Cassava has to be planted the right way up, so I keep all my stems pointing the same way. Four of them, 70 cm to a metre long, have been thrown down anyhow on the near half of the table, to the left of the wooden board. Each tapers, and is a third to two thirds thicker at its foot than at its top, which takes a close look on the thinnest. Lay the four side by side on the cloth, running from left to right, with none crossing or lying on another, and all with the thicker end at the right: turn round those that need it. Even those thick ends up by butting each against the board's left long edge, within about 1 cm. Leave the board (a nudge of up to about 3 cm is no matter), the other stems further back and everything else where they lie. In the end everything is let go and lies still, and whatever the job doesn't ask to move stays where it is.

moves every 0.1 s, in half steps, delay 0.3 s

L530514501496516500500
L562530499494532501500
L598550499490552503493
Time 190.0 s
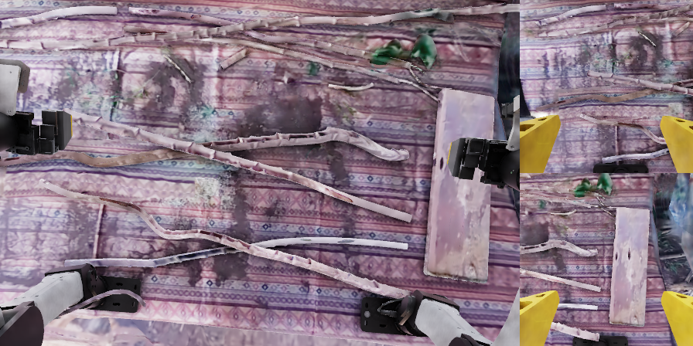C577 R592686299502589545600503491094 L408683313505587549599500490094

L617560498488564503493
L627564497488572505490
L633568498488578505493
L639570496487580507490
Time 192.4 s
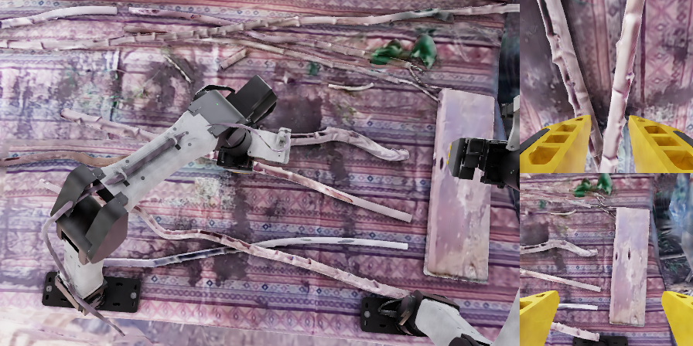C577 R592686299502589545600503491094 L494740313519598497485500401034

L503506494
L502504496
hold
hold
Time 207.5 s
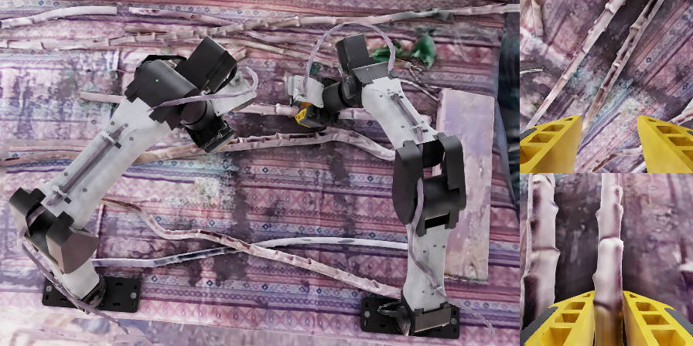C577 R521755341435576500505504600021 L479713321517598510549501413051

R526518502503500492490 L517518508496520498500
R528520502503500492490 L515518507496512498500
R528518502503500492490 L513518507496508498500
R528518502503500490490 L513518507494506497500
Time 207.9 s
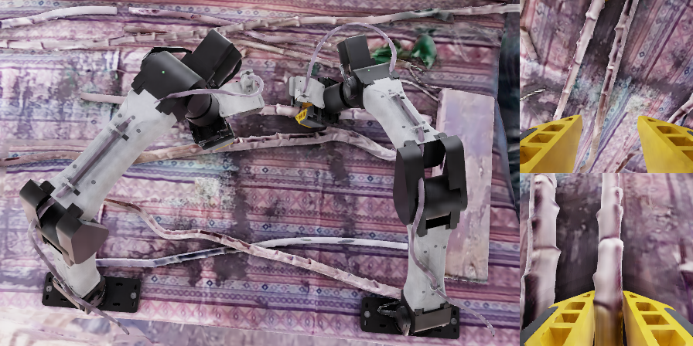C577 R521755341434575501505503600021 L480713321518598508532501405051

R528518502503500490490 L513518507494504497500
R528518502503500492490 L511516507
R528518502503500492490 L508510503
R526518502501500492490 L506500503
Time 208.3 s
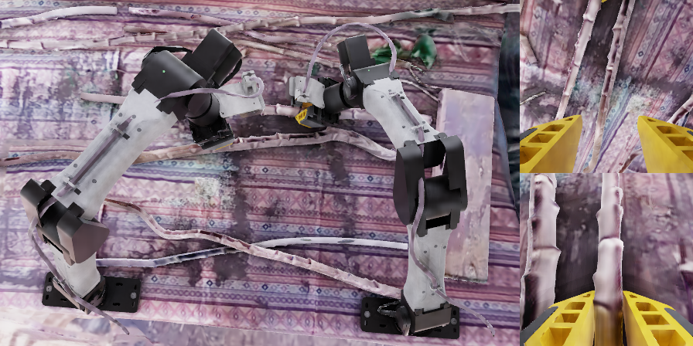C577 R521755341434575501505503600021 L481714322518598506530500405051

R526518502501500492490 L504496502
R526516502503500492490
R526516502503500492490
R526516502501500492490
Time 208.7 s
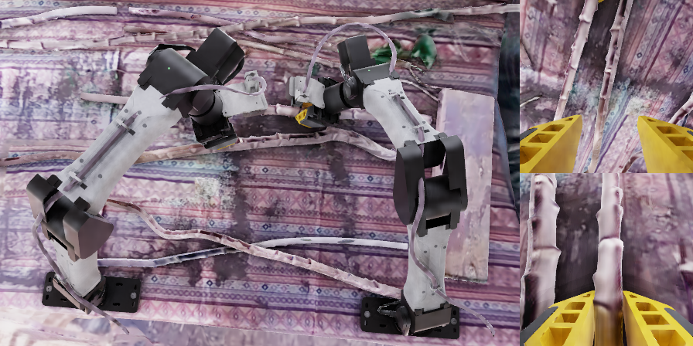C577 R521755341434575501505503600021 L482715322519598505529499404051

R522490504504500498490
R515464507508500505490
R518466506506500503490
R520468504506500503490
R518468504506500503490
R516468503506500503490
R518484500504500500490
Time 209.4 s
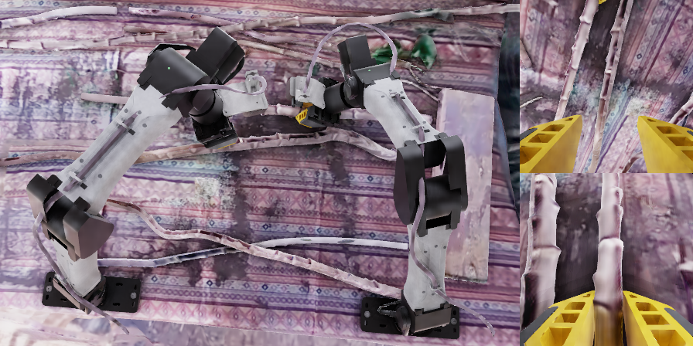C577 R521755341434575501504503600021 L482715322519598504529499404051

R522502498502500496490
R520504498
R520506498
R520506498
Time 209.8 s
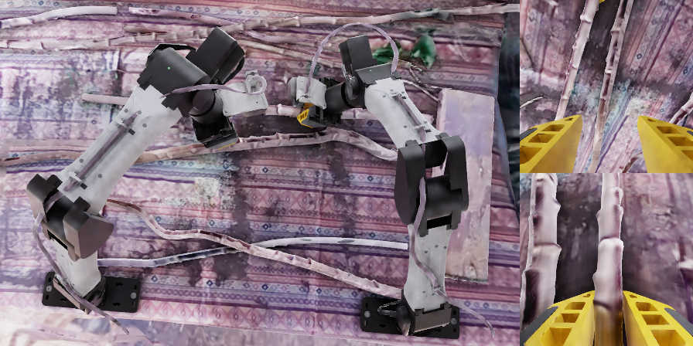C577 R522755340434575501504502600021 L482715322519598504529499404051

R520506498
R520506498
R520506498
R520506498
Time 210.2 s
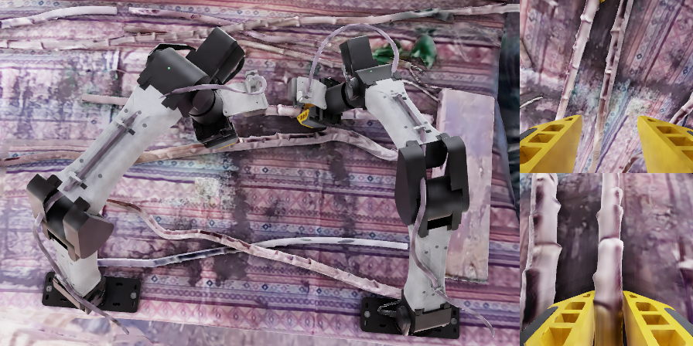C577 R522755340434575501504502600021 L482715322519598504529499404051

R520506498
R520506500
R520506498
R522488500502502500490
R522470502504502504490
R524464502
R524458504
R522458506
R518460506
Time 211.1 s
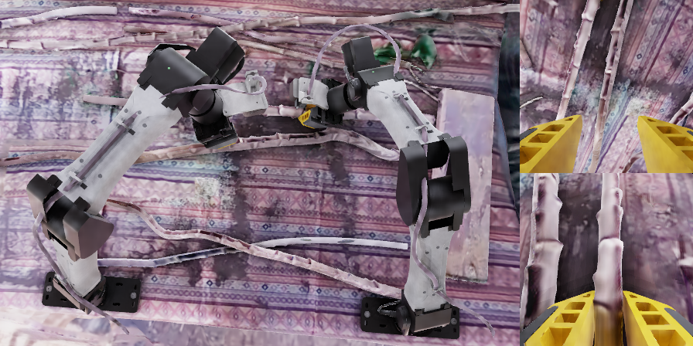C577 R523754340433575501504501600021 L482715322519598504529499404051

R513464507506502503490
R511470507506502503490
R509478507504502500490
R508488505
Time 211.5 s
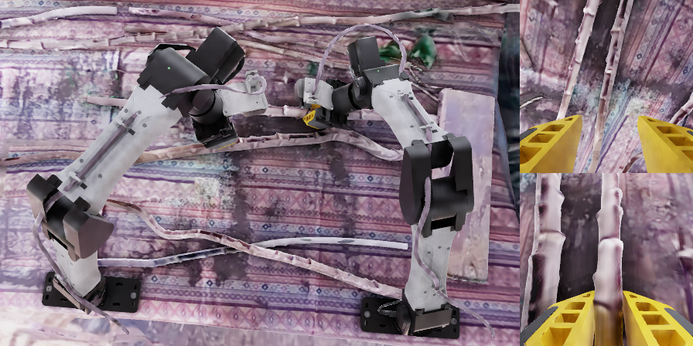C577 R525754340434575501504502600021 L482715322519598505529499404051

R506494503
R504498502500502498490
R504498502
R504498502
R504498502
R504498502
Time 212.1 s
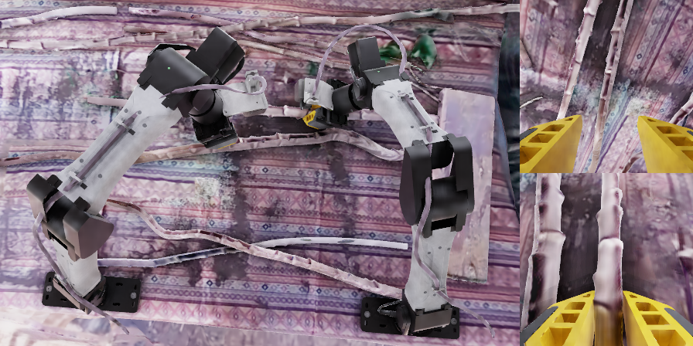C577 R525754340434575501504502600021 L482715322519598505529499404051

R504498502
R504498502
R504498502
R504498502
R504498502
R502498502
R502498502
R502496504
R502496504
R502496504
R502496504
R502496504
R502496504
R500496504
R502496504
R500496504
R500496504
R502496504
R502498504
R500496504
R500498504
R490494497500498504515
R481490492499496510515
R478468500503496510512
R473446506507494513500
R476434504507494513500
R476430500507494513500
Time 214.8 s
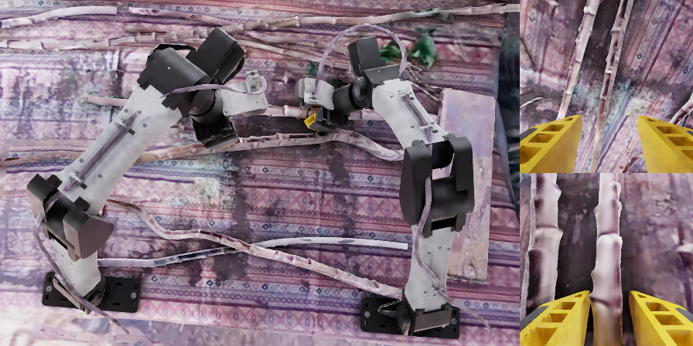C577 R526755340435576502505502600035 L482715322519598505529499404051

R476420496507494513500
R476410496507494515500
R476402496509492515500
R476400496509492515500
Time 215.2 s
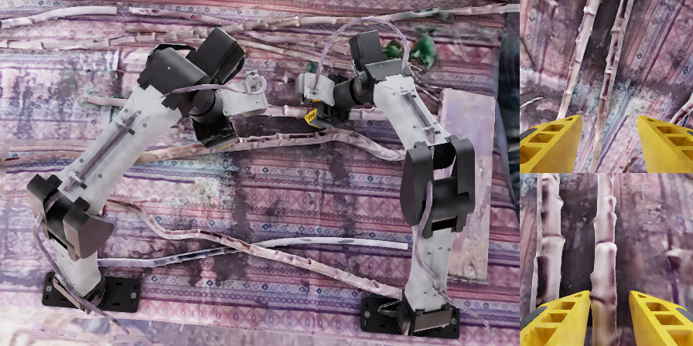C577 R526750341436577501505503600035 L482715322519598505529499404051

R493410485507502511500
R510420475507512507500
R542434452502528500500
R564452435496540496500
